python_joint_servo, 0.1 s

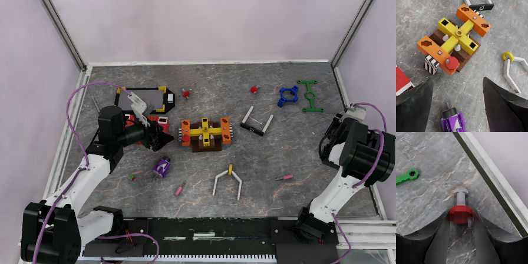R joints -27 108 31 56 2 0, 385 -504 34, 82 -45 -34, -48 -88 0, 27. L joints -10 64 34 3 43 1, 285 141 173, 54 -78 -33, -73 -62 28, 59. Camera -172 6 956, 50 3 -86, 1 -100 -3
right.servo_j([-0.465, 1.888, 0.549, 0.983, 0.037, -0.004])
right.gripper.move(0.027)
left.servo_j([-0.167, 1.117, 0.600, 0.053, 0.746, 0.021])
left.gripper.move(0.059)

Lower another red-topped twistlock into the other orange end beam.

right.servo_j([-0.350, 1.571, 0.593, 0.446, 0.039, -0.184])
right.gripper.move(0.014)
left.gripper.move(0.060)
